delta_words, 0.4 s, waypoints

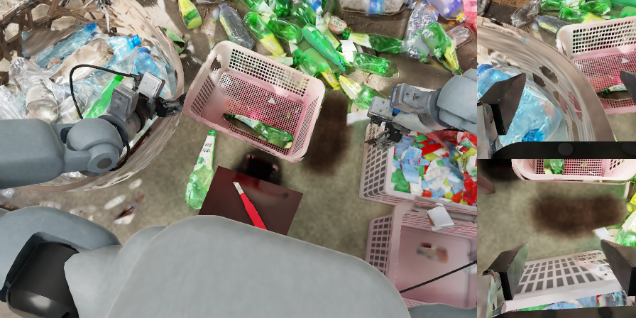R 325 869 262, -22 97 12, 29 -6 95, 70. L -167 848 366, 32 66 68, 87 7 -48, 83. Camera 1209, 0 98 21, 100 0 0

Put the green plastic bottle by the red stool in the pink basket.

R up 1 tipaway 0 open 1 L right 54 down 5 near 42 tipnear 3 ccw 1 tipright 2 close 1
